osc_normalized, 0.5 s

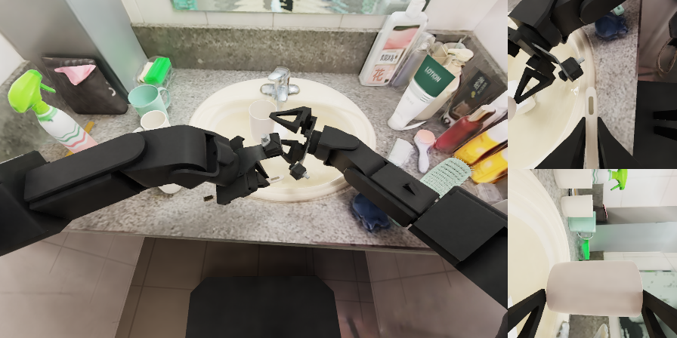R 572 -22 100, 40 92 -3, 3 1 100, 92. L 411 10 145, 13 -66 -74, -99 -11 -7, 11. Base. Camera 217 27 528, 50 0 -87, -1 -100 -1

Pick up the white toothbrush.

[0.000, 0.000, 0.000, 0.000, 0.000, 0.000, -0.75, -0.190, -0.028, -0.319, 0.364, 0.064, -0.112, 0.89, 0.000, 0.000, 0.000]
